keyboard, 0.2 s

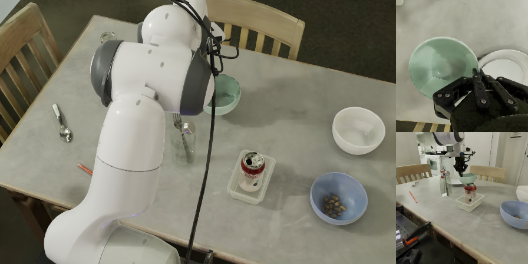R -3 1129 1005, 7 100 -4, -95 8 32, 7. Camera 1227, 0 80 59, 100 0 0

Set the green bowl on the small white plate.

> a6 r2 w3 q1 x7
